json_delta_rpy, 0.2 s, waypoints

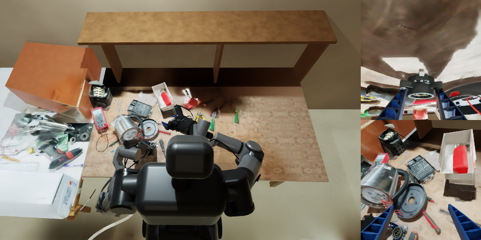R 441 85 210, 54 64 -55, 60 -75 -27, 82. L 351 199 23, 44 -31 -84, 58 82 0, 40. Camera -158 -20 1359, 46 3 -89, 2 -100 -2

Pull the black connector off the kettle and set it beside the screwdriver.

{"right": {"position": {"x": -0.1, "y": 0.0, "z": 0.0}, "rotation": {"roll": 0.5, "pitch": 0.1, "yaw": -0.3}}, "left": {"position": {"x": 0.3, "y": 0.1, "z": 0.0}, "rotation": {"roll": 0.4, "pitch": 0.7, "yaw": -0.1}, "grip": 0.00}}
